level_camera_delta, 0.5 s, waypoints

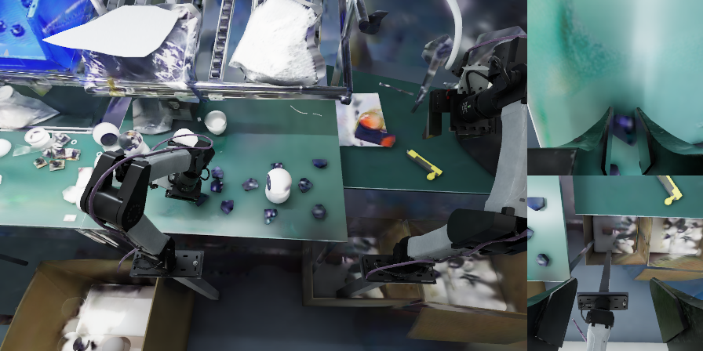R 438 561 426, 1 88 47, 100 0 -2, 87. L -258 867 397, -42 91 1, 2 0 100, 26. Camera 886, -1 87 49, 100 1 0

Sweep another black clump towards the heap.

R500500500 L549498502499522501501
